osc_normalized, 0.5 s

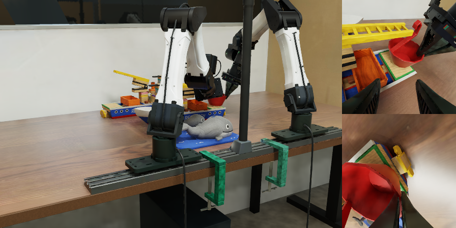R 396 -244 91, 17 32 -93, -52 -77 -36, 4. L 341 -123 124, 72 -60 -34, -56 -80 22, 45. Camera -784 651 379, 86 -46 -24, -47 -88 0

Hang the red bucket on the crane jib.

[0.004, -0.003, -0.001, 0.010, 0.002, -0.003, 1.00, -0.001, -0.001, 0.000, 0.000, 0.000, 0.000, 0.06]
